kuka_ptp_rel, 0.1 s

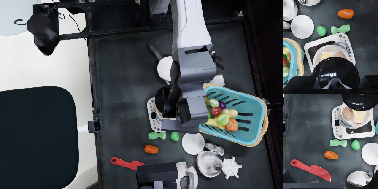R joints 13 83 77 -60 11 23, -104 -178 178, 3 44 -90, 100 -3 1, 56. L joints 16 109 103 -66 2 12, -6 67 162, -5 -32 -95, -97 22 -3, 25. Camera -119 31 704, 1 11 -99, 99 -14 0

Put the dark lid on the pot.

R: GRIP(55.4)
L: PTP_REL {A1 0.18, A2 0.64, A3 0.94, A4 -0.33, A5 0.04, A6 0.06}
L: GRIP(19.9)
